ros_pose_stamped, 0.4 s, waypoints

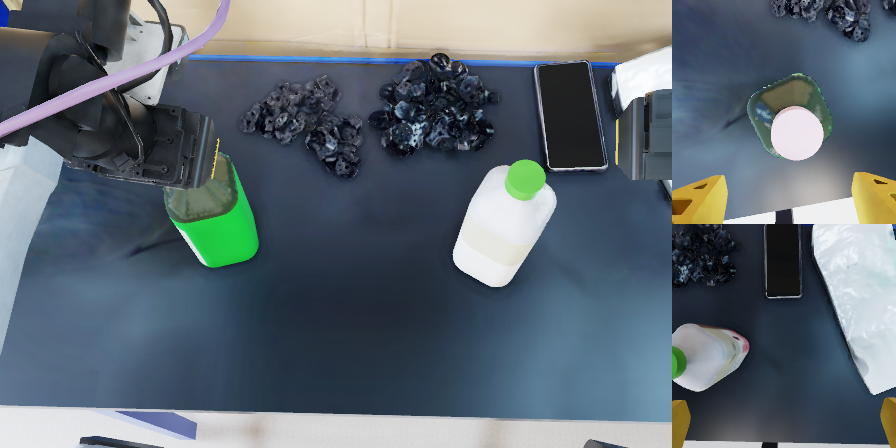R 272 -270 308, 44 1 -90, 1 -100 0, 93. L 290 183 260, 31 -7 -95, -18 -98 2, 59. Camera 1 -2 815, 37 4 -93, 1 -100 -4
right_pose: {position: {x: 0.2723, y: -0.2705, z: 0.3076}, orientation: {x: -0.974, y: -0.007, z: -0.227, w: 0.002}}
right_gripper: {position: 0.0930}
left_pose: {position: {x: 0.2898, y: 0.1826, z: 0.2599}, orientation: {x: 0.983, y: -0.086, z: 0.157, w: 0.023}}
left_gripper: {position: 0.0593}

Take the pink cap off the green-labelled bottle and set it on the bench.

left_pose: {position: {x: 0.2915, y: 0.1794, z: 0.2538}, orientation: {x: 0.985, y: -0.085, z: 0.149, w: 0.014}}
left_gripper: {position: 0.0585}
